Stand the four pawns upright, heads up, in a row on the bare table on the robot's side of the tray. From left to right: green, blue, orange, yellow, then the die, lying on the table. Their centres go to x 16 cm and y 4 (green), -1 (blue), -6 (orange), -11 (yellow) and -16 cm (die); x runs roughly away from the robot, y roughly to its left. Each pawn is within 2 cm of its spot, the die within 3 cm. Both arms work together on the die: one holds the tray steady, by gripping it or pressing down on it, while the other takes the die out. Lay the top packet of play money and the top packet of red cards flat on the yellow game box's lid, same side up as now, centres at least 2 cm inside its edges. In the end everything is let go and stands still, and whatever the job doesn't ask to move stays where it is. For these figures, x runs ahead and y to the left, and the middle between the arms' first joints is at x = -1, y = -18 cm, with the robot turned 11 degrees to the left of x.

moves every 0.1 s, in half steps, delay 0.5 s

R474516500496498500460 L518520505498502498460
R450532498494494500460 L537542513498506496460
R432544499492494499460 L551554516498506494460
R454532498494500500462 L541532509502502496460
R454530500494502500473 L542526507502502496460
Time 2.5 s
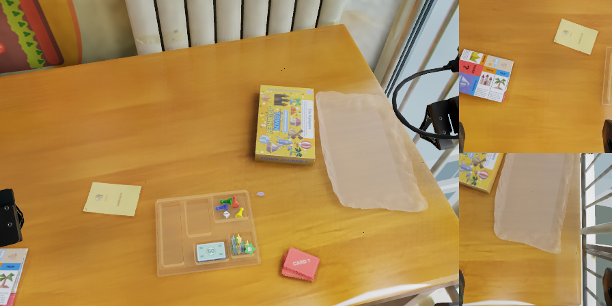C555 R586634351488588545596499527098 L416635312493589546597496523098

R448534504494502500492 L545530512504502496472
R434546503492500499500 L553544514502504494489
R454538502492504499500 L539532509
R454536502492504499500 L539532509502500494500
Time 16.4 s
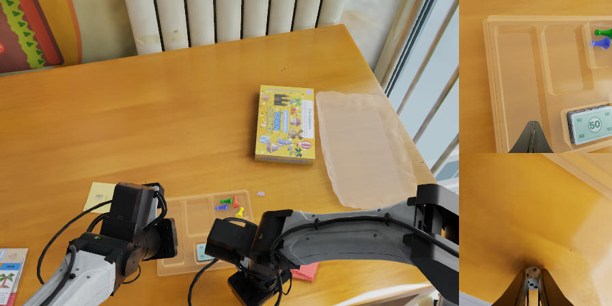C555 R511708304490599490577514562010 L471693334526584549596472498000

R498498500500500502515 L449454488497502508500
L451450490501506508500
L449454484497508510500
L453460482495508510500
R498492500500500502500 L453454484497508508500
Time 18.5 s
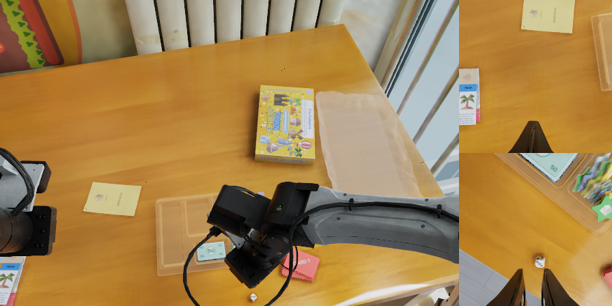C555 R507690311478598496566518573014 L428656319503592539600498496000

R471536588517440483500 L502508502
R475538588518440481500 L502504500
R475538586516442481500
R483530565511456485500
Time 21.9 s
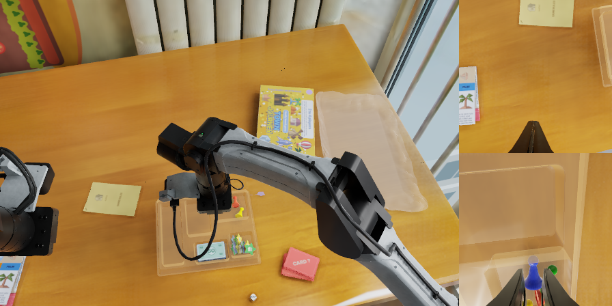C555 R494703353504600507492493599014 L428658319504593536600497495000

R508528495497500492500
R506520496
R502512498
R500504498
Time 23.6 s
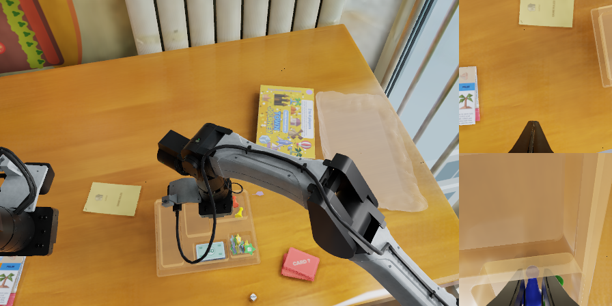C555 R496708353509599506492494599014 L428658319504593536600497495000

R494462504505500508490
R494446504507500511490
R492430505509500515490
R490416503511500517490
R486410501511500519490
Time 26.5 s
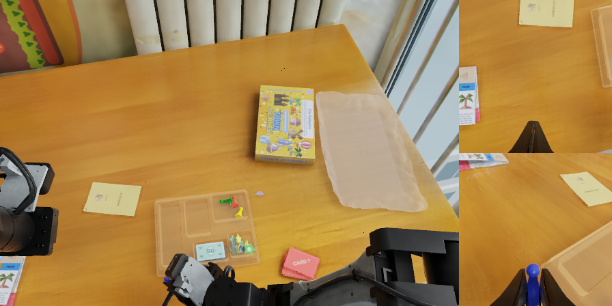C555 R471697307418540541541493591011 L428658319504593536600497495000

R510524497498506502490
R508516495
R507514492
R504510494
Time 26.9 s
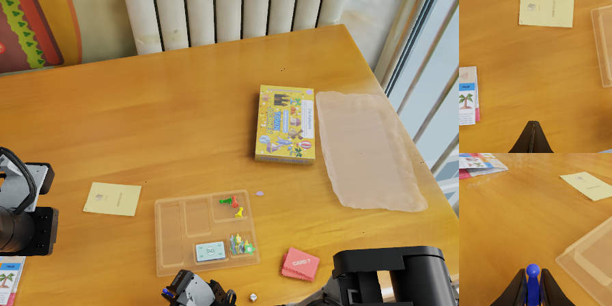C555 R470701304417532546548497588011 L428658319504593536600497495000

R504516494
R505516492
R503512492
R503506492
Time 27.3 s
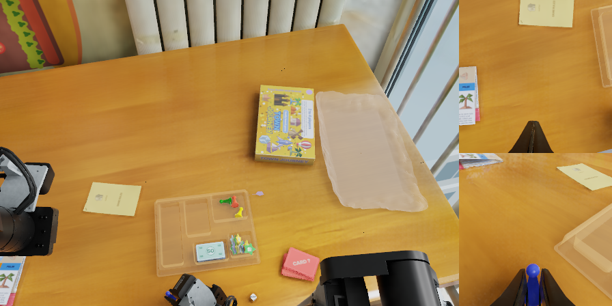C555 R471704304418532548550496587011 L428658319504593536600497495000

R500498494
R500496494
R500496494
R500496494
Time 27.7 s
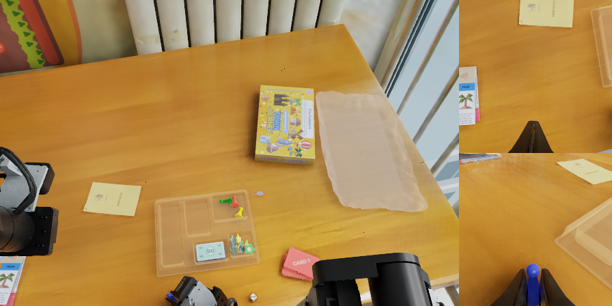C555 R471707304419532548550496587011 L428658319504593536600497495000

R500496494
R500496496
hold
hold
hold
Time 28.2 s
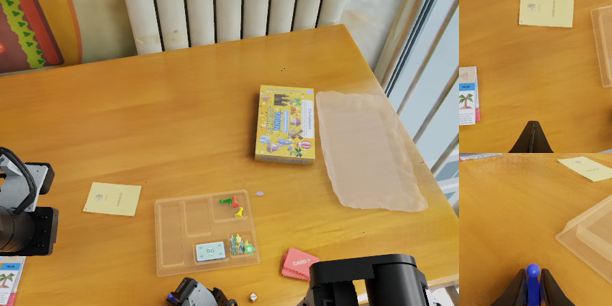C555 R471708304419532548550496587011 L428658319504593536600497495000

R502500498500500500519
R502500500500500500519
R502500500500500500515
hold
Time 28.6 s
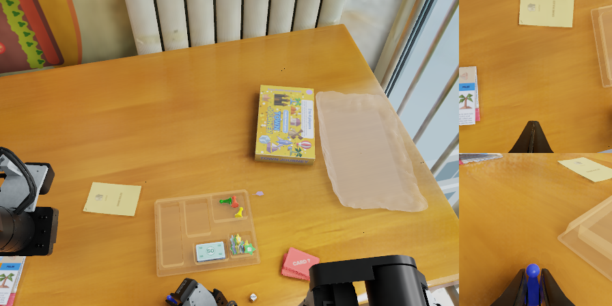C555 R471707303418532548550498586011 L428658319504593536600497495000

hold
hold
hold
hold
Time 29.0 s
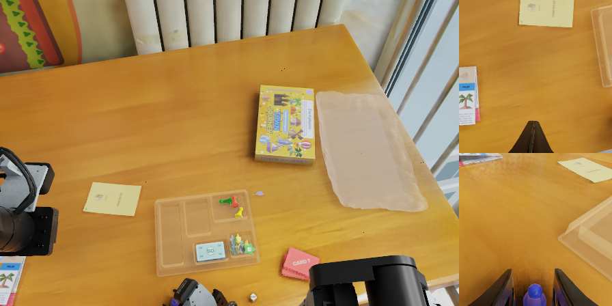C555 R471707303418531548550498586029 L428658319504593536600497495000

R498488500500500502500
R496480500500500504500
R492456499501500510500
R488434501501500516500
R486410501500500522500
R484394499500500526500
R496416520498496504485
R511444539495492482485
R518456550492488469492
R517452560492488471500
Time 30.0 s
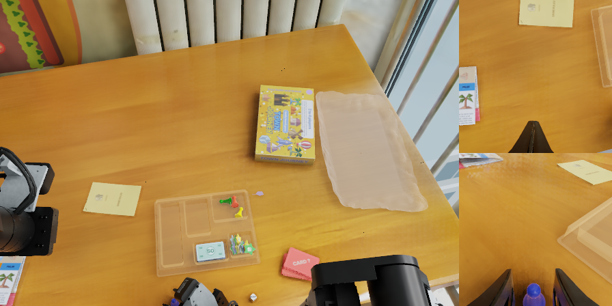C555 R471705303418530548550499586030 L428658319504593536600497495000

R510450553492484471500
R498442548494480473500
R492430550494478477500
R490428551494478477500
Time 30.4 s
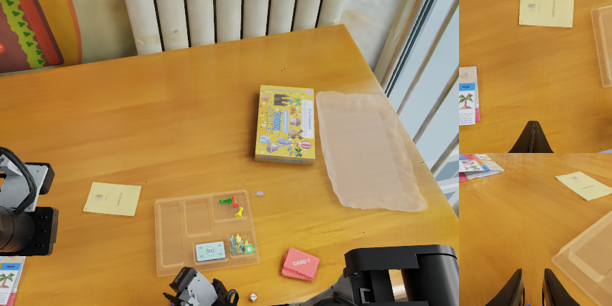C555 R472698306420536547550498587015 L428658319504593536600497495000

R492432554496478476500
R492434554496478476500
R494440556496478476500
R493450560496478474500
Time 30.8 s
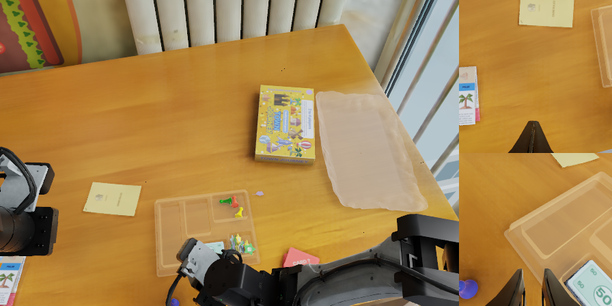C555 R481699315432561542546490588015 L428658319504593536600497495000

R497468562496478470500
R501490560495478465500
R505496561495478465500
R503494562495478465500
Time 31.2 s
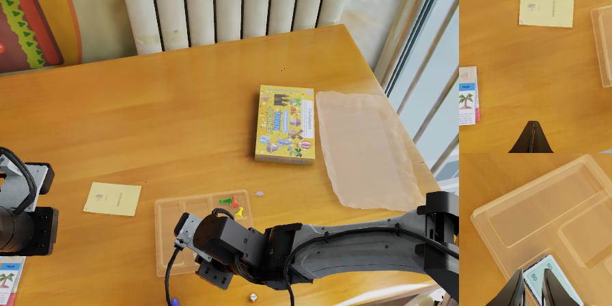C555 R486696324447578534538486592015 L428658319504593536600497495000

R503492566495478465500
R503492568497478468500
R507494569497480468500
R511496569497480466500
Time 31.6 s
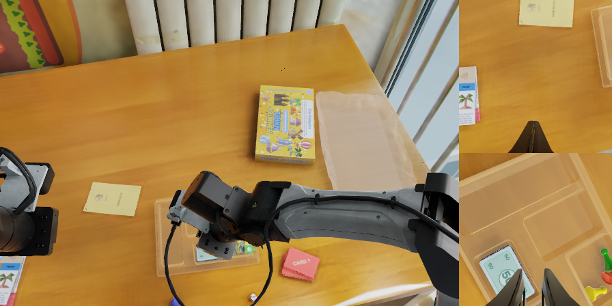C555 R490694333464590527529483594015 L428658319504593536600497495000

R502492554500484478500
R502498552502486480500
R506498547500486480500
R508502547500488480500
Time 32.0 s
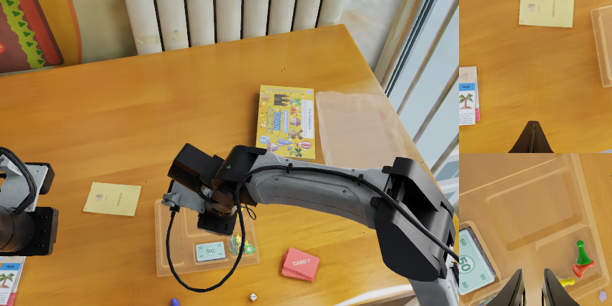C555 R494695342486597519517484597015 L428658319504593536600497495000

R507502539501492488500
R503504532500494494500
R502502526500494498500
R504504524498496498500
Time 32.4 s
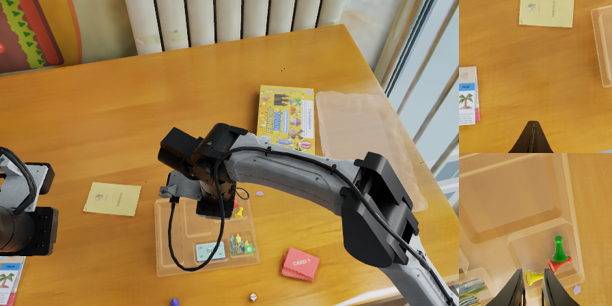C555 R495695348501599515509485598015 L428658319504593536600497495000

R506508523
R506510523496496498500
R506508523498496498500
R504506520498496498500
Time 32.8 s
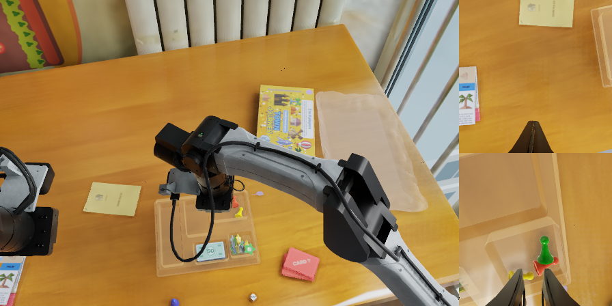C555 R496697352509599515504485599015 L428658319504593536600497495000

R505500516
R503496514
R501494514
R501492514
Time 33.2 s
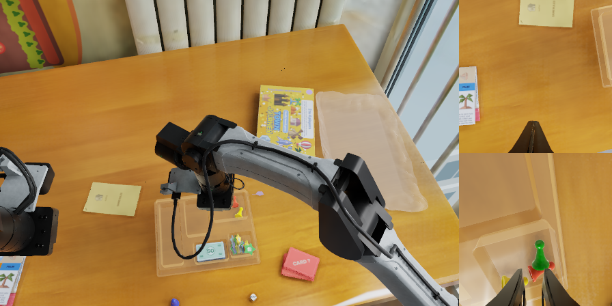C555 R497700354510598514504486599015 L428658319504593536600497495000

R503494514
R503496512
R502498506
hold
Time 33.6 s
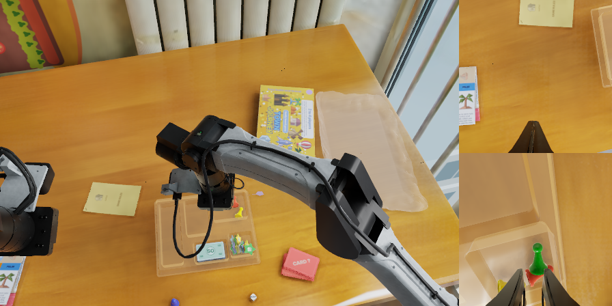C555 R497701355511598513503486599015 L428658319504593536600497495000

hold
hold
hold
hold
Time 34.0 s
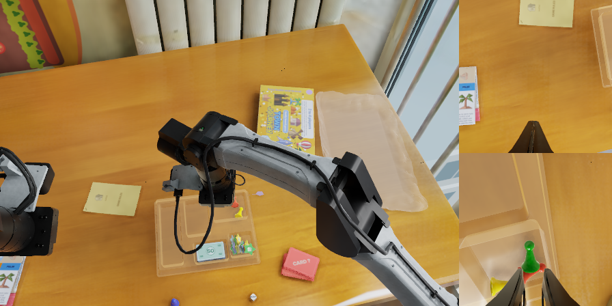C555 R498700356511598514502486599015 L428658319504593536600497495000

hold
R500504496498502500500
R500510494496502498500
R500516494
R500520496496502498500
R502518494
R502520494496502498500
R504522494496502496500
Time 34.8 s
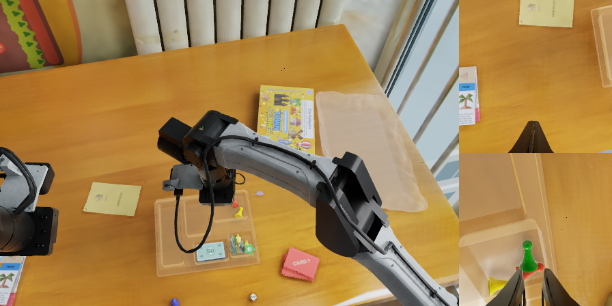C555 R498700357512598513502486599015 L428658319504593536600497495000

R504526494494502496500
R502520494
R500508496
hold
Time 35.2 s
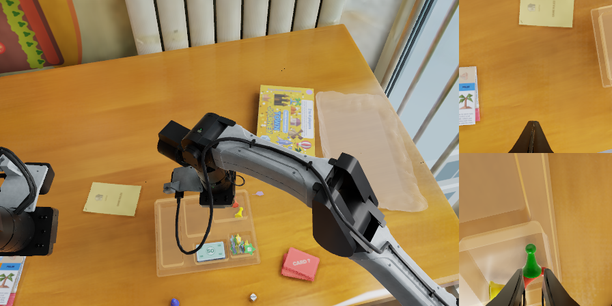C555 R498702356513598512502488599015 L428658319504593536600497495000

hold
hold
hold
R498498500502502502500
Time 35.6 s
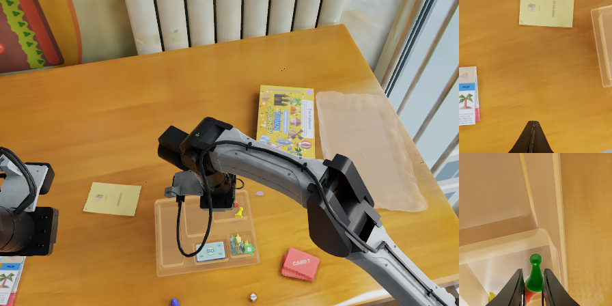C555 R499706356516598510501489599015 L428658319504593536600497495000

R498498504
R500502502
R500504502
R500506502
R502510500500500498500
R502514498
R502516498
R502516498
R504516498
R504516498
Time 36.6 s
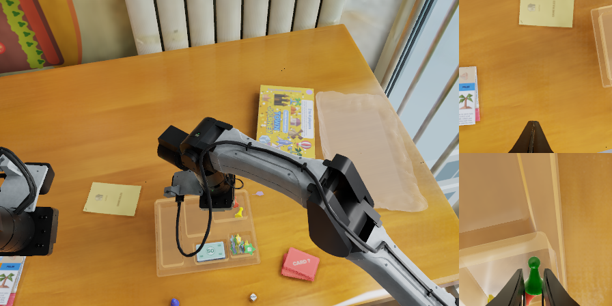C555 R499706356515598511501489599015 L428658319504593536600497495000

R504516496
R504516496
R506516496
R504512496
R502510496
R500504498
hold
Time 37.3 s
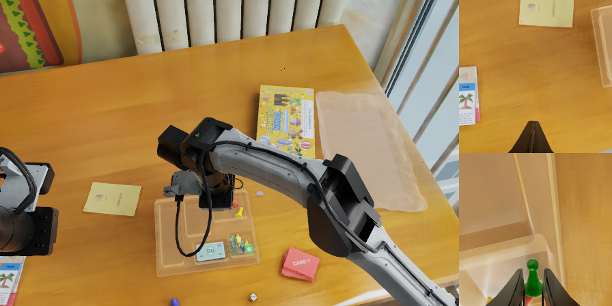C555 R498706356514598511501489599015 L428658319504593536600497495000

hold
hold
R500500500500500500491
R500500500500500500491
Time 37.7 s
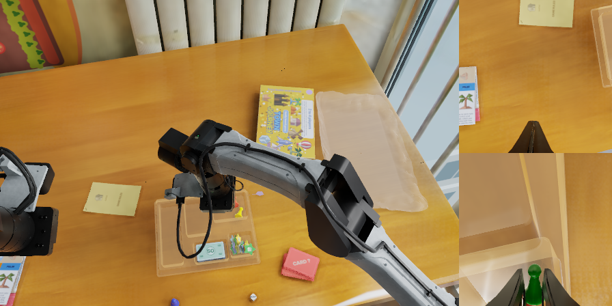C555 R499708356516598510501489599015 L428658319504593536600497495000

R500500500500500500495
R500500500500502500495
R500500500500500500495
hold
hold
